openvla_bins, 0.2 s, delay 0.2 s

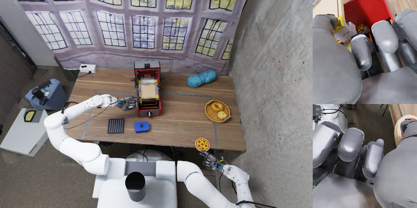R 337 367 1361, -81 -46 35, 0 -60 -80, 36, tips -46 -142 236, -45 -189 238, -15 -137 142, 7 -135 145, 23 -142 130. L -122 -39 1361, 97 -20 15, -2 52 86, 25, tips -36 147 230, -36 183 231, -12 139 145, 10 140 147, 28 145 133. Camera 1350, 2 -52 -86

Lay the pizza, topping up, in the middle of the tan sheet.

129 125 130 128 128 128 97 128 128 128 128 128 128 128 128 128 128 128 128 128 128 128 128 128 128 128 128 128 0 128 128 128 128 128 128 128 128 128 128 128 128 128 128 128
